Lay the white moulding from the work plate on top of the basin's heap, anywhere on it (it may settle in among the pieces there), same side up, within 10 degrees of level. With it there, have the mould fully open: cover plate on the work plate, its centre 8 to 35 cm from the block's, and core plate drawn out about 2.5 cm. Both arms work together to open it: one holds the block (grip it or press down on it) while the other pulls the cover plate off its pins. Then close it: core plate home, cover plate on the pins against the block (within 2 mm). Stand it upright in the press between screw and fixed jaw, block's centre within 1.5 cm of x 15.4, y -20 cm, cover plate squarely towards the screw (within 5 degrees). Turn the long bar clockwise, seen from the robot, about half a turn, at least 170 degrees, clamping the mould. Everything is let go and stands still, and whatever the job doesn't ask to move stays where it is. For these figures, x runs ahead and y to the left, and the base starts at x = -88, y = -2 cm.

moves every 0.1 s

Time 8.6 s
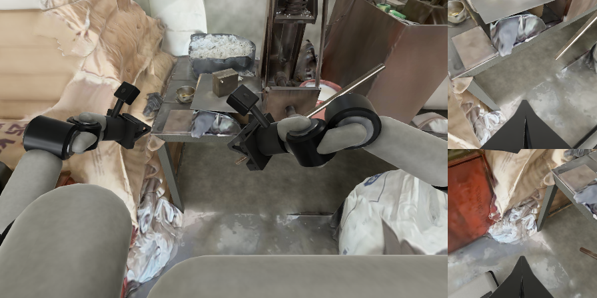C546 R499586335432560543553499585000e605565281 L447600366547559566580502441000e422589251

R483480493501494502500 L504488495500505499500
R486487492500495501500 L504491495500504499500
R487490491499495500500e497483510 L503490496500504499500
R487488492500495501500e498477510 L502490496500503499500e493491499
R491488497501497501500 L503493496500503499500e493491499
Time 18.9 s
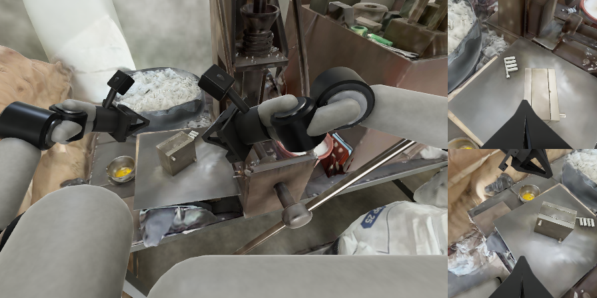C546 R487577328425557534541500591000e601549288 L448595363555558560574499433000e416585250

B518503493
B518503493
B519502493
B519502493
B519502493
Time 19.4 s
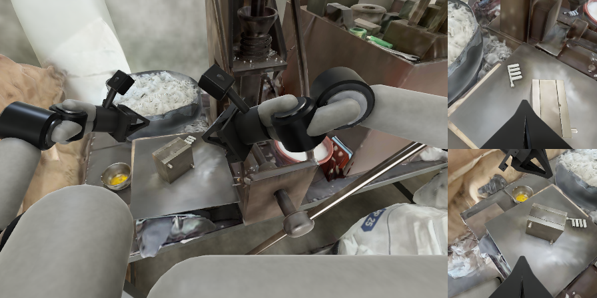C546 R490574330425557534541500591000e604546290 L451592364555558560574499433000e420582252

B519503493
B519503493
B519503493
B519503493
B519503493
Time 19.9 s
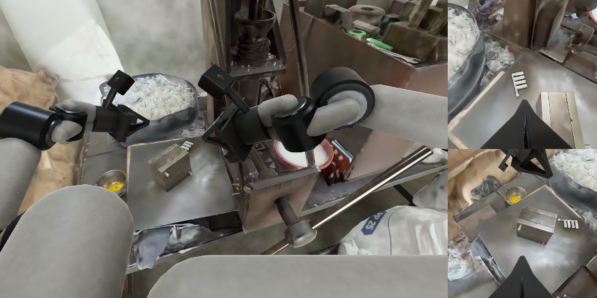C546 R489573327425557534542500591000e603544286 L451590361555558560574499433000e418580249

B519503493
B514502495
B509501497
hold
hold
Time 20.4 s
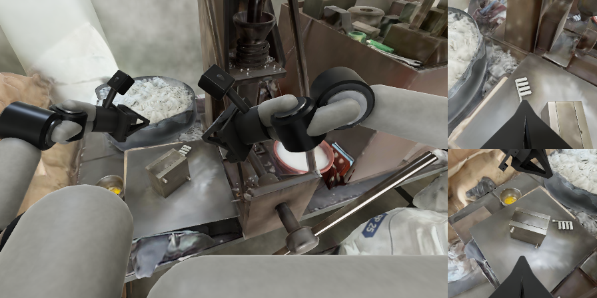C546 R490573327425557532539500592000e605545289 L450591360553558561576499435000e421580248

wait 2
L503503505497499502540
L507507511494497504540
L513510519490495508540
L513508525489493511521
L514506527488493512507
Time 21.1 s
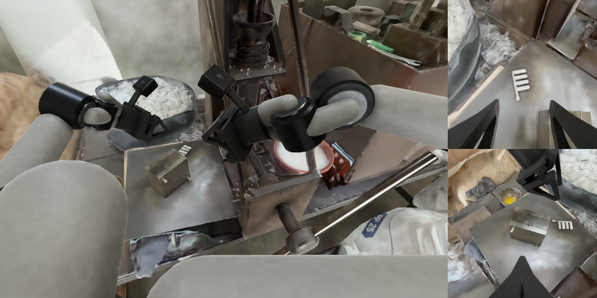C546 R490573327425557532539500592000e605545289 L456600366542574552581496441049e421575261

L514503530489492511500
L516505529489492511500
L518507529489493510500
L512500519494496506500e517483531
L509505515497497504500e513488521
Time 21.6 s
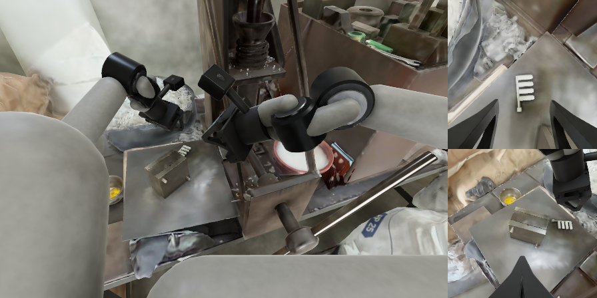C546 R490573327425557532539500592000e605545289 L462607377525588540587498451050e430568282

L506518514495496505500
L510526513493497505500
L511513508496499502500
L503505506
L499507504
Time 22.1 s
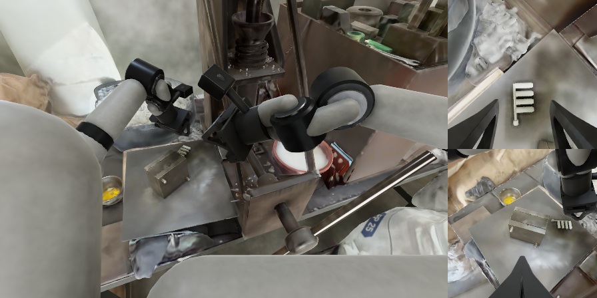C546 R490573327425557532539500592000e605545289 L465616380520592534589498454050e436567288

L498514501
L498516499e498498498
L499512499e497495499
L499507499
L497501504
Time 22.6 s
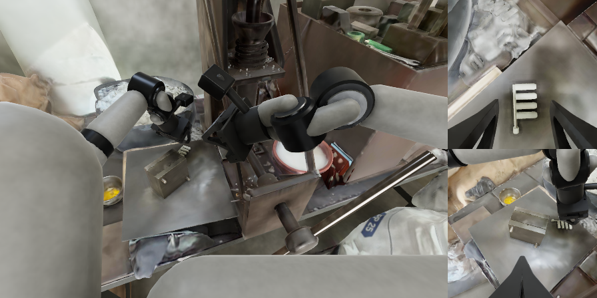C546 R490573327425557532539500592000e605545289 L464624379519592533589498454050e436568287

L499503502
L499505501
L500505501
L499505500
L500503500
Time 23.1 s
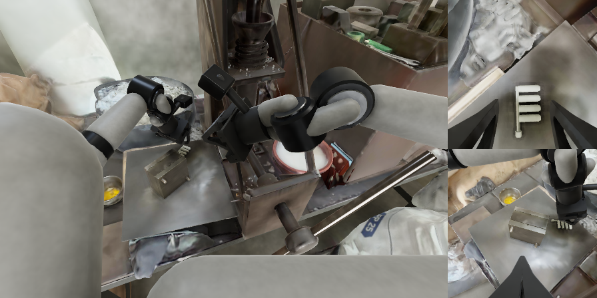C546 R490573327425557532539500592000e605545289 L464625380519592534589498455050e436568287

hold
hold
hold
hold
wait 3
L500504499
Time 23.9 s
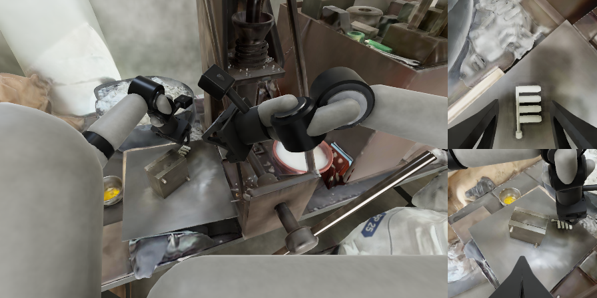C546 R490573327425557532539500592000e605545289 L464625380519592534589499455050e436568287

L501509498500499501500
L502515496
L502517495
L501513497500499500500
L500509498
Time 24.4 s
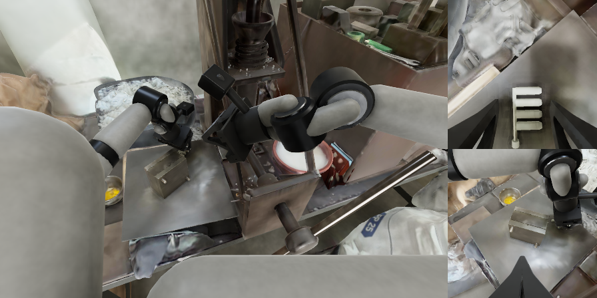C546 R490573327425557532539500592000e605545289 L464631379517592535590500456050e437571286

L501507499
L499507499
L499507499
L499508498e499497500
L500508498e499497501
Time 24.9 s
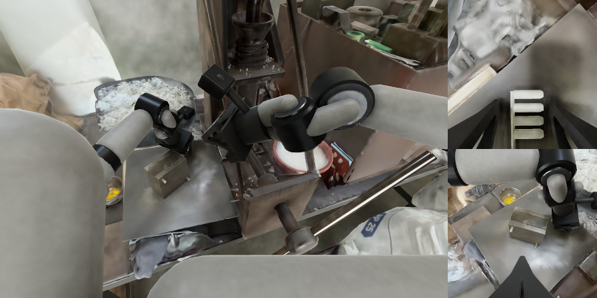C546 R490573327425557532539500592000e605545289 L465635379517592535590500456050e437572286

L500504498
hold
hold
hold
L499501499499499499474
L499501499499500500474
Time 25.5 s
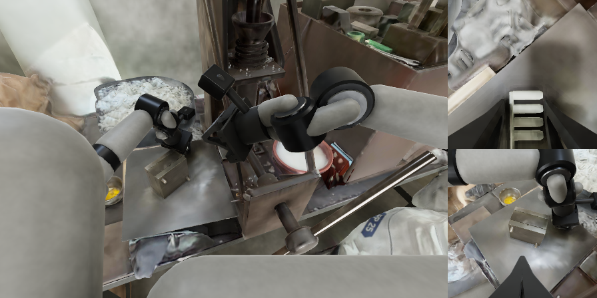C546 R490573327425557532539500592000e605545289 L464635379517592536590500456034e437572286

L499501499499500500485
L502501498499500499494
L501501498499500499494
L501500499500500500494
L501500499500500500504
hold
L501501498
L501501498
hold
L500501498
L501501498
L500501498
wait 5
L501492501
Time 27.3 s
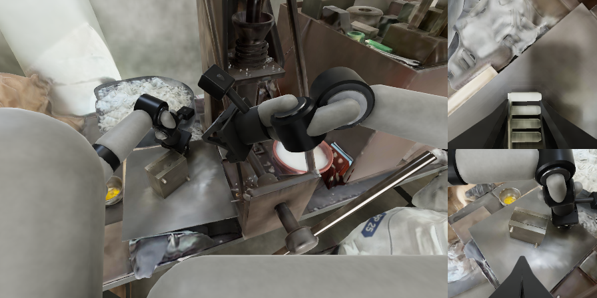C546 R490573327425557532539500592000e605545289 L464635379517592536590500456030e437571286

L501482503
L502467506
L503453512
L496443520505498499500
L490444520506496499500
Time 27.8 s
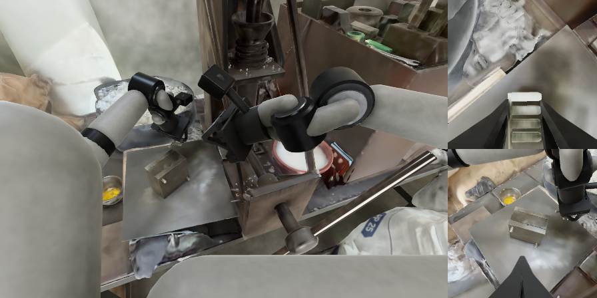C546 R490573327425557532539500592000e605545289 L463621381517592535591499458030e436567288

L480458517507492499500
L474470517509490498500
L475479514509491498500e491497494
L475486513508491498500e492496495
L472484517508490498500
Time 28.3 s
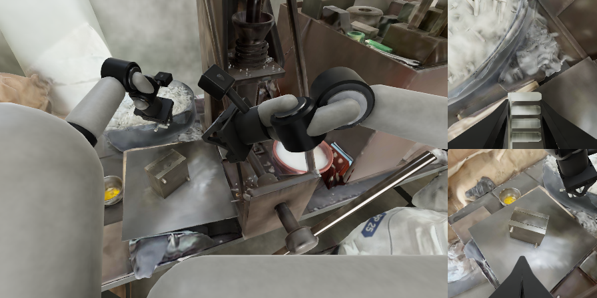C546 R490573327425557532539500592000e605545289 L451610388513586550596501473030e433566287

L469484519508490498500
L473489522508492498500
L474494525507492498500
L475494524506493499500
L482491529506495498500
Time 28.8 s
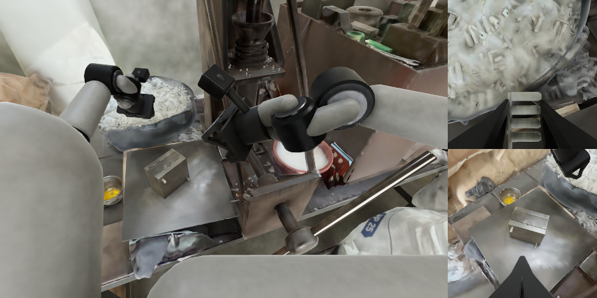C546 R490573327425557532539500592000e605545289 L435610397505580559599502489030e434565288

L482492533507496498500
L485494528505497498500
L488497526504498498500
L490496527505498498500
L493496524505498498500
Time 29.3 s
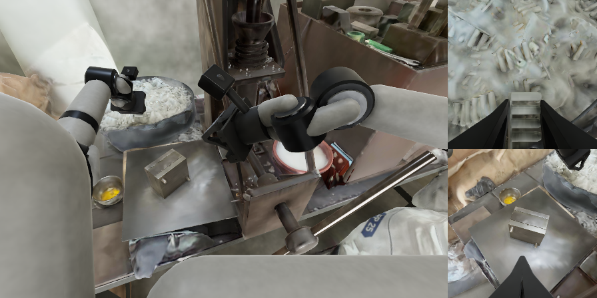C546 R490573327425557532539500592000e605545289 L424614408501577564600501497030e441559297

L499492518504500498500
L504495513503501499500
L505498510
L505501507
L505499506
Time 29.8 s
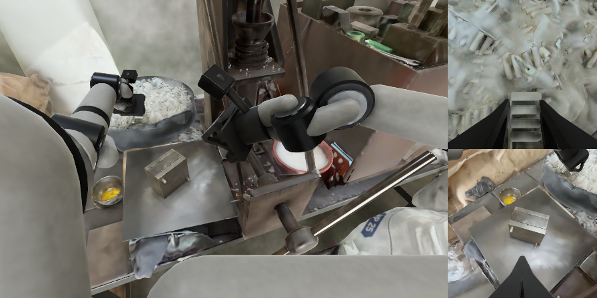C546 R490573327425557532539500592000e605545289 L422619410501576565600501498030e448555301

L505495507
L506494507
L506497506
L505499505
L507500505
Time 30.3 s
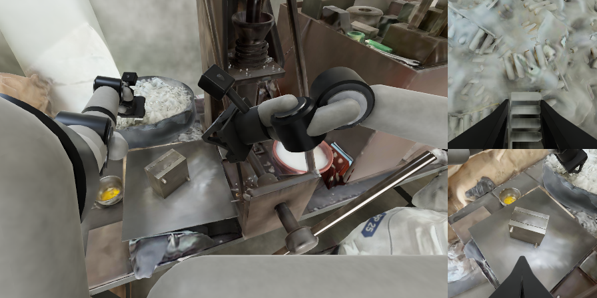C546 R490573327425557532539500592000e605545289 L422620411500575566600501498030e451555303

L508496505
L507497504
L505496503
L503495503
L504495503
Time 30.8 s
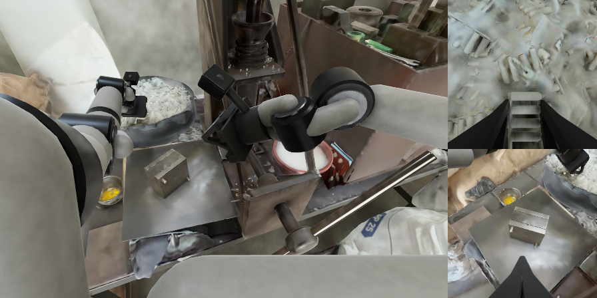C546 R490573327425557532539500592000e605545289 L423620412501575566600501497030e452555304

L504495503
L504495502
L503495502
L503495503
L501495503
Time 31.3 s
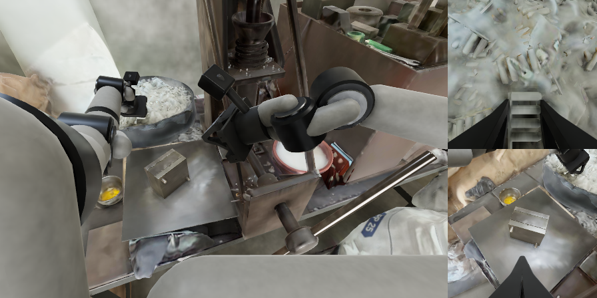C546 R490573327425557532539500592000e605545289 L423620412501575567600501497030e451555303

L502495502
L505496503
L504495503
L502495503
L503495502
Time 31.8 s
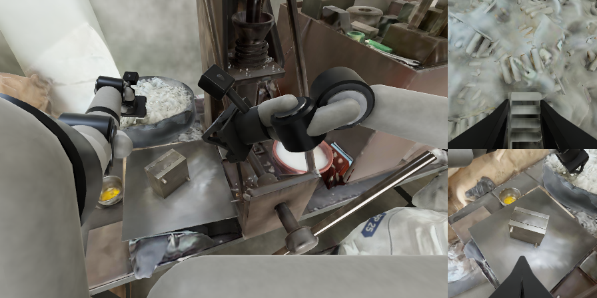C546 R490573327425557532539500592000e605545289 L423620412501575566600501497030e452555304

L504495503
L503495503
L502495502
L506496502
L504495503
